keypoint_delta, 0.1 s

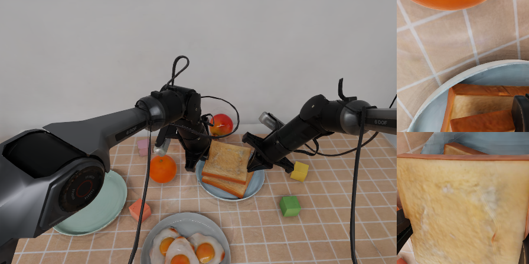R 136 491 402, -49 86 12, 83 50 -25, 0. L 17 486 430, 23 95 22, 25 -28 93, 0. Camera 544, 0 68 73, 100 -1 0

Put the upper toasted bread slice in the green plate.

R455459487495494509494495508 L483463488512497497511497497
